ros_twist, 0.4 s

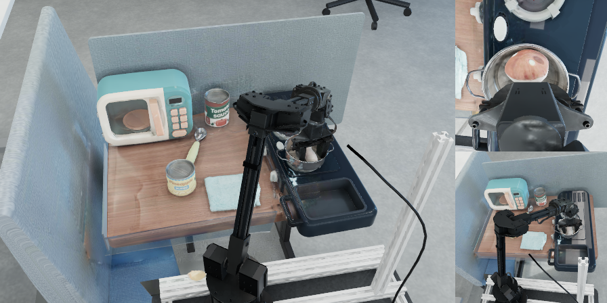R 291 -231 81, 1 -1 -100, 14 -99 1, 38. Camera -401 85 763, 73 -13 -67, -18 -98 0

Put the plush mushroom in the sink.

twist: {linear: {x: -0.001, y: -0.001, z: -0.001}, angular: {x: 0.00, y: 0.00, z: 0.00}}
gripper: {position: 0.039}
